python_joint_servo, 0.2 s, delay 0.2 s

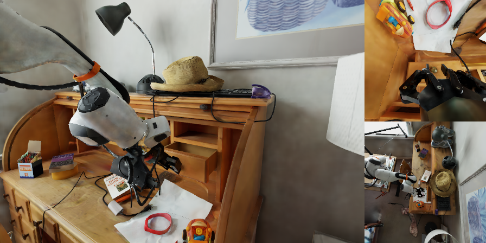R joints -72 35 53 -120 42 185 -80, 653 -294 193, 70 0 -71, -1 100 0, 45. Camera 238 -663 464, 77 61 -20, 62 -79 0
arm.servo_j([-1.255, 0.619, 0.918, -2.092, 0.732, 3.227, -1.388])
arm.gripper.move(0.045)

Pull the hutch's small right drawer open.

arm.servo_j([-1.245, 0.622, 0.907, -2.082, 0.733, 3.223, -1.384])
